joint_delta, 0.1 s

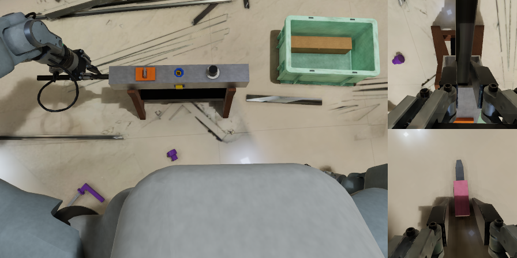R joints -21 28 -109 78 37 31 11, 121 -313 13, 22 53 -82, 92 -39 -1, 28. L joints -50 -31 122 -91 139 -3 -43, 423 319 279, 1 -31 -95, 100 1 0, 14. Camera 101 26 1196, 16 0 -99, -2 -100 0

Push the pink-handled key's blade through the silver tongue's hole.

R499502501498500501500472 L500500500500500500500486
